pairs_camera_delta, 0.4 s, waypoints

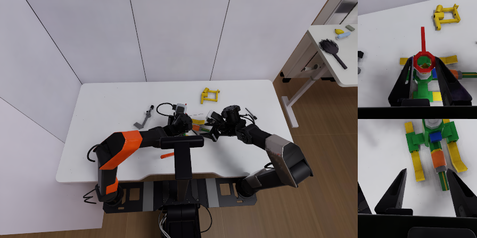R 120 51 902, -69 5 72, 48 -71 51, 60. L 20 -20 905, 22 -49 84, 97 22 -12, 32. Camera 921, 1 -49 -87

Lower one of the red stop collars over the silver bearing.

R: position x=+6 y=-18 z=+8 rotation rx=+4.1 ry=-11.3 rz=-15.5 | L: position x=+1 y=+4 z=+8 rotation rx=-0.2 ry=-1.0 rz=+0.9 grip=-31
